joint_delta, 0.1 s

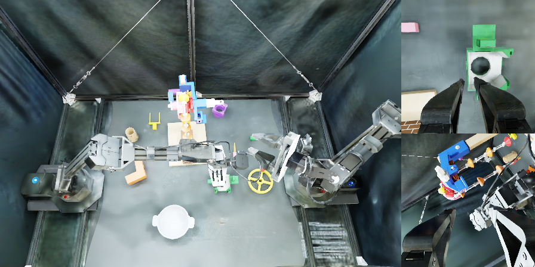R joints 37 -38 37 -75 78 -158, 32 -177 371, 61 75 -26, -48 9 -87, 42. L joints 4 39 -27 -2 64 3, 31 -103 70, -1 -24 -97, -100 0 1, 11. Camera -251 -6 1043, 43 -2 -90, -2 -100 2

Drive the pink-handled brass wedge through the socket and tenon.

R500500500500500500501 L501485503500504500501
